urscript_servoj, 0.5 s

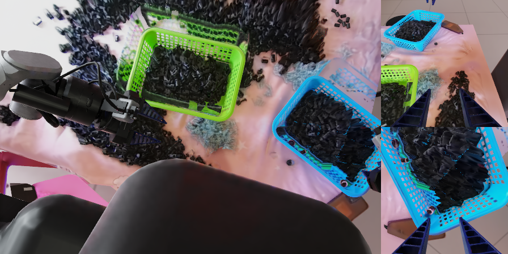R joints -29 -79 58 -90 -85 39 -120, 308 -405 151, 19 18 -97, 71 -71 0, 43. L joints -46 69 -93 -93 1 -36 56, 234 112 213, 0 -89 -45, -100 0 0, 44. Camera 139 9 1035, 15 5 -99, 29 -96 0
servoj([-0.5082, -1.3861, 1.0199, -1.5685, -1.4806, 0.6758, -2.0891]) # right
rq_move(149) # right
servoj([-0.8012, 1.2098, -1.6300, -1.6218, 0.0139, -0.6334, 0.9757]) # left
rq_move(147) # left

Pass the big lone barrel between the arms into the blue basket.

servoj([-0.5081, -1.4037, 1.0138, -1.5911, -1.4784, 0.6795, -2.0732]) # right
rq_move(143) # right
rq_move(145) # left
